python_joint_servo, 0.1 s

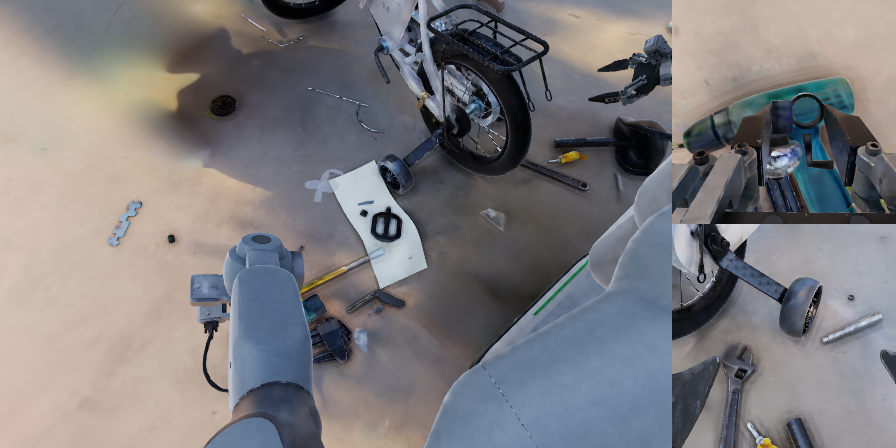R joints -115 52 58 95 30 0 -38, 288 -451 218, 73 31 -61, 38 -92 -2, 101. L joints 24 -21 50 -88 -142 -3 -50, 380 487 123, 15 23 -96, 83 -56 0, 34. Camera 109 472 956, 35 -29 -89, -65 -76 0
right.servo_j([-2.003, 0.900, 1.015, 1.652, 0.531, -0.006, -0.672])
right.gripper.move(0.101)
left.servo_j([0.415, -0.370, 0.864, -1.529, -2.477, -0.046, -0.881])
left.gripper.move(0.034)

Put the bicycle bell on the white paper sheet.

left.servo_j([0.402, -0.410, 0.880, -1.548, -2.416, -0.023, -0.892])
left.gripper.move(0.000)
